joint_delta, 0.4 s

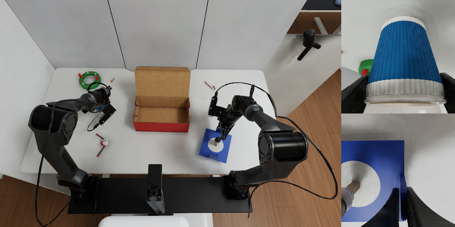R joints 3 86 -42 8 48 -74, 238 -263 91, 2 12 -99, 94 -33 -2, 6. L joints -14 103 -51 59 34 65, 382 314 98, 46 39 -80, -75 66 -11, 73. Camera -143 -25 933, 48 -2 -88, -1 -100 1

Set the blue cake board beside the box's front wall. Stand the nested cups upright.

R767520484525480550494 L488537507575524466493
